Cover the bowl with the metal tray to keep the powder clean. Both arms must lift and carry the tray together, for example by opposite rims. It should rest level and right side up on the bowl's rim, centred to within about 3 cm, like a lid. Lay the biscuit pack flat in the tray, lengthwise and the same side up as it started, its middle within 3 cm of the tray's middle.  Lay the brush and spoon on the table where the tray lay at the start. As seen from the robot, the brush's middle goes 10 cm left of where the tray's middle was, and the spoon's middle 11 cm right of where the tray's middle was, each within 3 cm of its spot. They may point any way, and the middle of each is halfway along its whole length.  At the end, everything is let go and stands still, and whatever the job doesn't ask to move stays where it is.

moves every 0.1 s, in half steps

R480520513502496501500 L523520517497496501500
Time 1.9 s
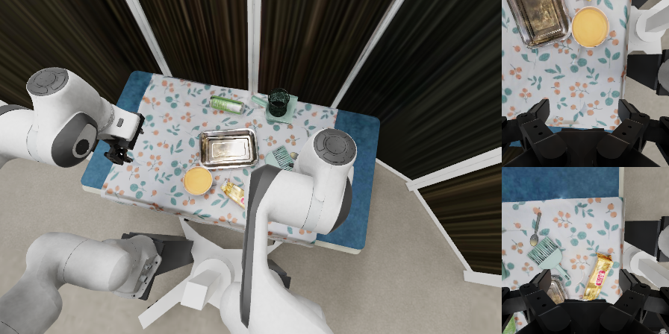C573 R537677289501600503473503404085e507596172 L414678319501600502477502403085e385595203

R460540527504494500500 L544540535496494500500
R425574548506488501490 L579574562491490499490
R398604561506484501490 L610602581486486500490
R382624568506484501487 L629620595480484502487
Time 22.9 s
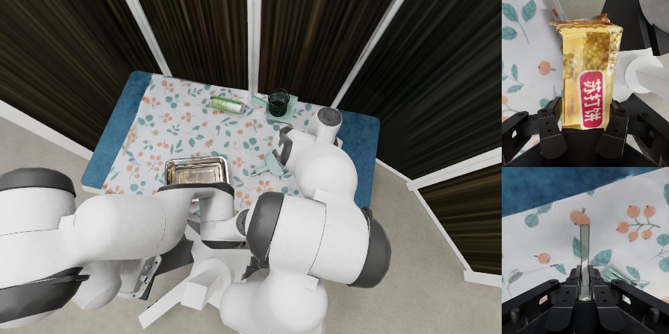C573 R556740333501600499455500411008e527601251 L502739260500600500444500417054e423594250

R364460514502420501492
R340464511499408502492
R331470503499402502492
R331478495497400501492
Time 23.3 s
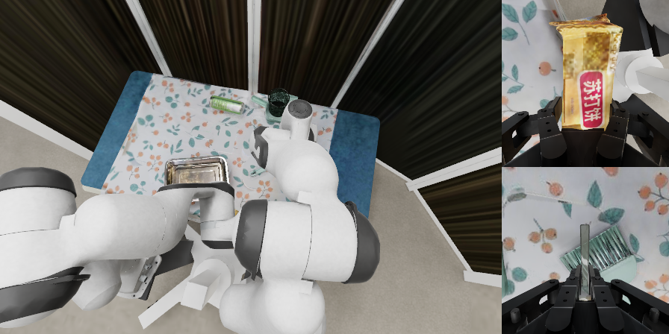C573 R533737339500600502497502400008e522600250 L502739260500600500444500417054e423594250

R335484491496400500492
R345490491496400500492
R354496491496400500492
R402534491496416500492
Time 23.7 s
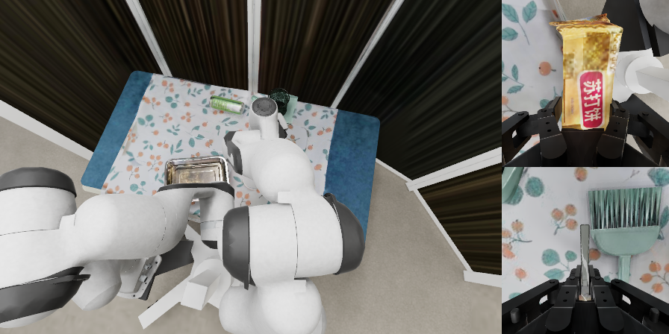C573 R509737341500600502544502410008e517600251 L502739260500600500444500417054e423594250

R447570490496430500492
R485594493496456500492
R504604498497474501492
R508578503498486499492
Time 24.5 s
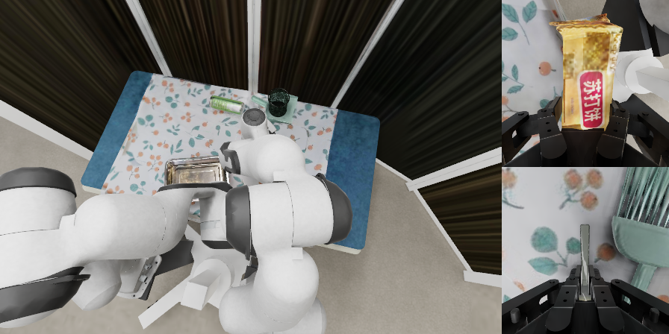C573 R504752339500600500563500422008e517607260 L502739260500600500444500417054e423594250

R502496501
R501498498500496500526
R502500497498498499526
R502500497498498499525
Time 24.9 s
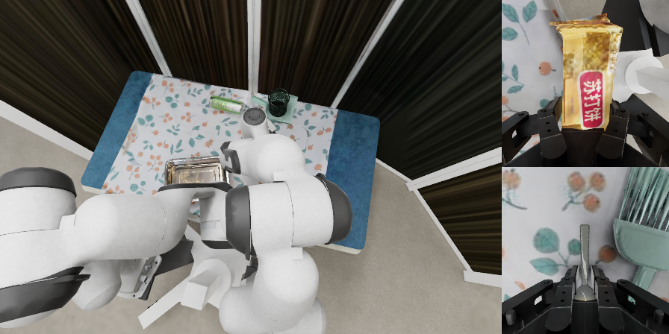C573 R505752340500600500565500424023e517607260 L502739260500600500444500417054e423594250

R499500497500500500516
R498500496500500500507
hold
hold
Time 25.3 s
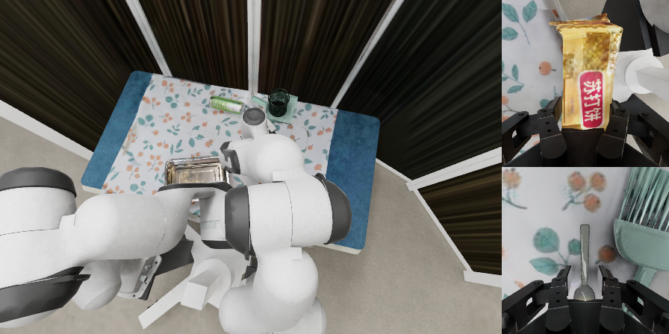C573 R505752340500600500565500424034e517607260 L502739260500600500444500417054e423594250

hold
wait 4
R500472496
R501444494499504502500
R521414466494518510505
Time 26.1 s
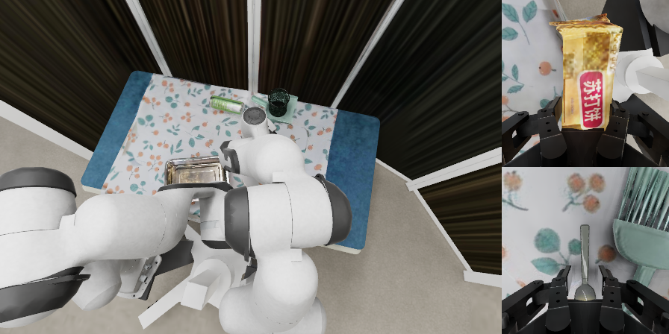C573 R505750340499600500563500423035e517605258 L502739260500600500444500417054e423594250

R538392436488530519505
R558408407483542527508
R574434386481548531505
R558490404485536521505
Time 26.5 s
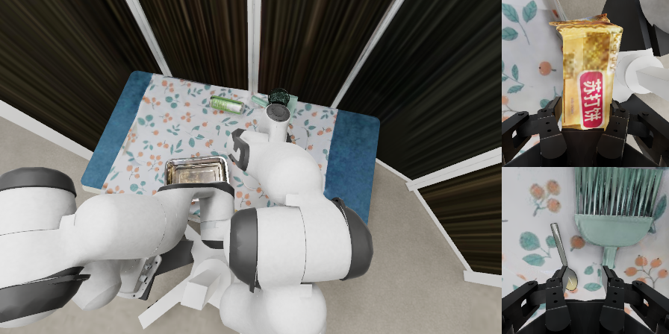C573 R512739330485599494545501411044e520599248 L502739260500600500444500417054e423594250

R536536431490522512500
R507542459494508506500
R489532484
R488518500
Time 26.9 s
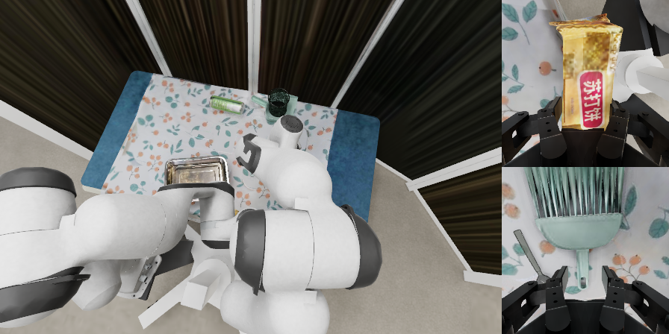C573 R516743322482598491539498408044e522598247 L502739260500600500444500417054e423594250

R493508507
R497504508
R500502507
R502504504
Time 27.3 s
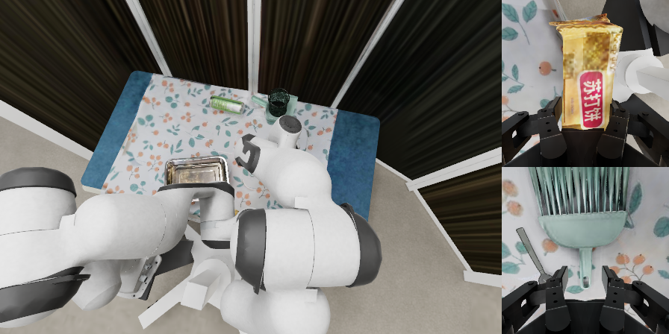C573 R515744323481598492539500408044e522598247 L502739260500600500444500417054e423594250

R502504501
hold
hold
hold
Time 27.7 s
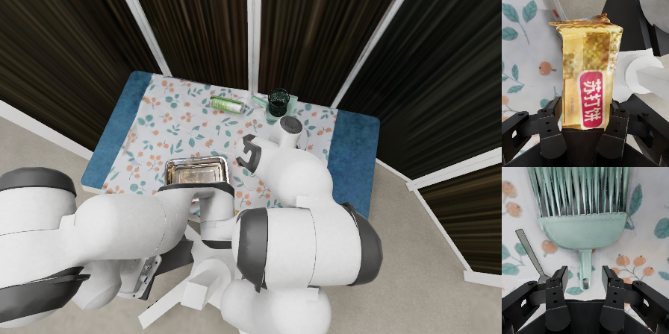C573 R515744323481598492539500408044e523598248 L502739260500600500444500417054e423594250

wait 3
R502514501 L482472517500490500490
R503530499 L465444533500482500490
R503544499 L432410564500470500490
R502552497 L396384591501462503490
R501540498 L364390615502458504490
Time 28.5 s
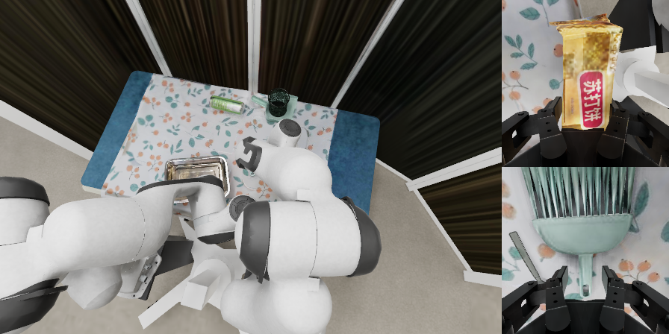C573 R515749323481598492539500408044e524600251 L497730269501600499459499409054e414591244

R503526499 L343406626503456502490
R503510502 L332440629502456501490
R504502505 L328468624499456502490
R505498508 L332492621497458501490
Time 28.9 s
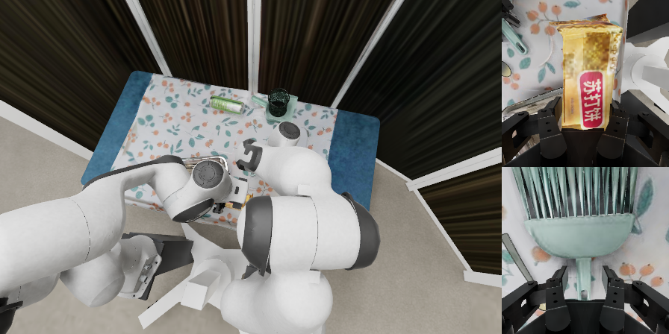C573 R515752322481598492539500408044e524602253 L475722290500600502482502402054e400588235

R506498506 L337504617496458502490
R504500505500502500460 L356530606496462500490
R503502502498502499460 L373554597497466501490
R503502499498500499460 L414578566499478502490
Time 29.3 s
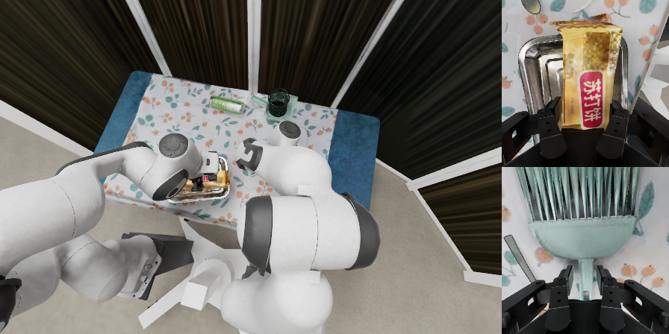C573 R515751323481598493539501408026e524602253 L454725307500600501504501400054e398588237

R501502498498500499469 L448598538499490502490
R501502498498500499479 L480580513
R499502497498500499481 L496556502
R499502497498500499481 L499528502
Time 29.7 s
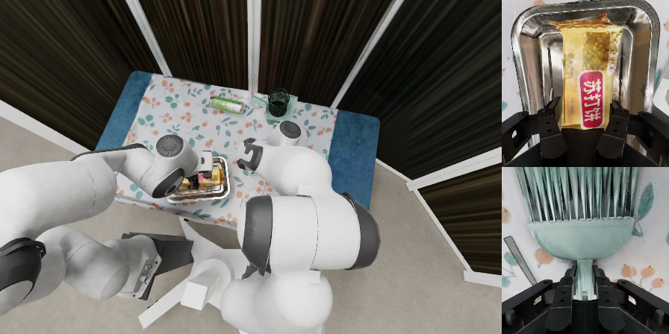C573 R515751323481598493539501408019e525602253 L450735309500600501506501400054e403588246

R499502497498500499481 L501510506
R499476497 L500502507
R499452497 L500500507
R499426497 L499502506500500500522
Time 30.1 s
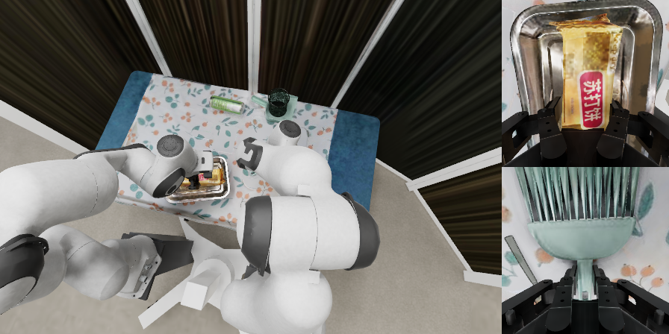C573 R515750323481598492539500408019e524601252 L450735310500600501507501400054e403588247

R499404497 L498504503497500501522
R500416496 L500504500497500501522
R501438491 L501504498497500501516
R499462487 L501504498497500501507
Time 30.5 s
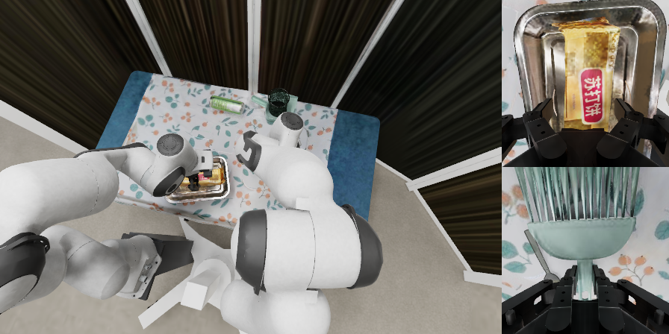C573 R515741325481598492540501408019e522598247 L450736311500600501507501400076e403589248

R499480483 L500504496
R497486482 L498502496
R497488482
R498486485
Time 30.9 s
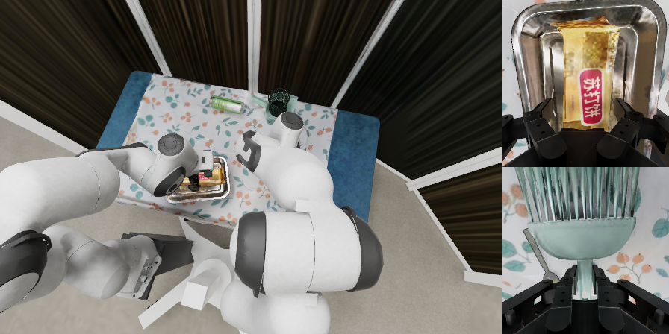C573 R515741324481598492539500408019e522597246 L450736310500600500507500400076e404589248

R499486487
R500488493
R499492497
hold
